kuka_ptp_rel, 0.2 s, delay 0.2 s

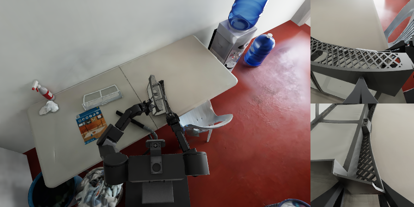R joints -3 11 18 -92 0 -1 27, 471 -141 28, 89 17 -43, 28 -94 20, 45. L joints 36 -21 -43 84 43 -27 -39, 494 -11 142, 38 -79 -49, -90 -43 -1, 0. Camera -113 2 1361, 46 -1 -89, -5 -100 -1

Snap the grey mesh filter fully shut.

R: GRIP(0.0)
L: PTP_REL {A1 2.90, A2 2.81, A3 -2.34, A4 -5.56, A5 -0.28, A6 -2.91, A7 0.49}
L: GRIP(0.5)
